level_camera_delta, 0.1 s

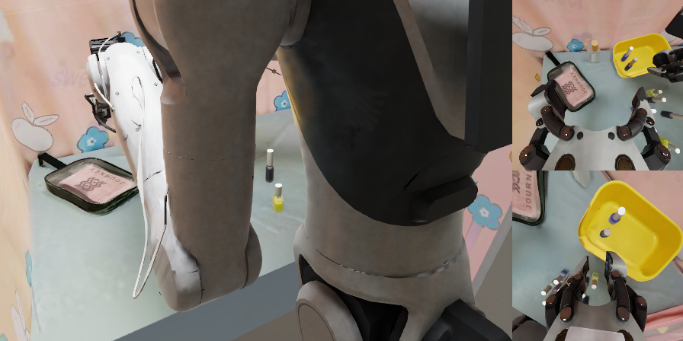R -135 452 899, -47 87 16, 31 0 95, 28. L -265 370 760, -28 59 76, 93 -3 37, 121. Camera 582, 0 57 82, 100 -1 0

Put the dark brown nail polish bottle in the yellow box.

R526498479500507501501
